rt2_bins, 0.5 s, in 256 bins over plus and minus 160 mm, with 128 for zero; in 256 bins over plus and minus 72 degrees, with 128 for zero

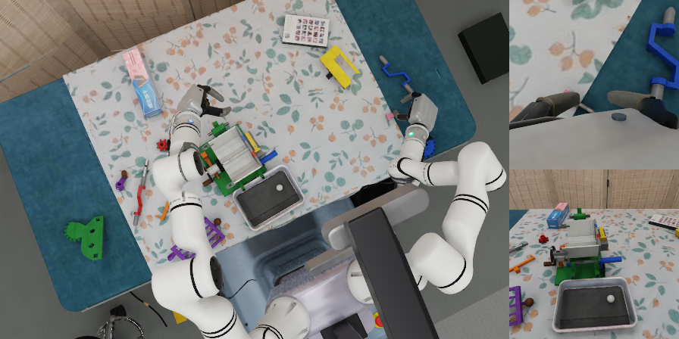R 364 -480 41, 52 29 -81, 47 -88 -1, 29, tips -11 71 130, -10 123 137, -17 87 82, -34 86 77, -53 91 74. L 534 19 322, -26 -76 -59, 87 7 -48, 29, tips -5 68 134, -4 121 141, 7 85 85, 25 87 81, 44 93 78. Camera 255 77 1385, 10 -5 -99, -44 -90 0

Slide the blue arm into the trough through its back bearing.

0 125 73 124 129 139 107 190 128 128 128 128 128 128 128 128 128 128 128 128 128 128 128 128 128 128 128 128 128 187 128 128 128 128 128 128 128 128 128 128 128 128 128 128 128
